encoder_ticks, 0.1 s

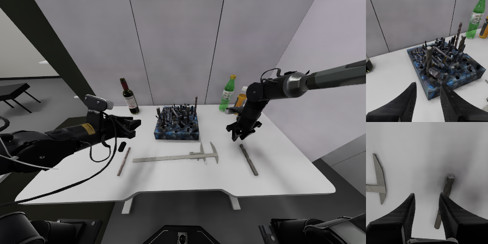R joints 10 105 -63 -2 57 0, 310 -261 85, -5 0 -100, 17 -99 -1, 32. L joints -26 65 -21 -2 -15 3, 293 169 202, 82 -38 -43, -43 -90 0, 32. Camera 17 -11 456, 73 0 -68, 0 -100 0
2160,3241,1326,2029,2700,2045,32,1749,2787,1813,2026,1877,2077,32

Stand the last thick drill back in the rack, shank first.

2116,3288,1287,2023,2781,2045,32,1749,2787,1813,2026,1877,2077,32
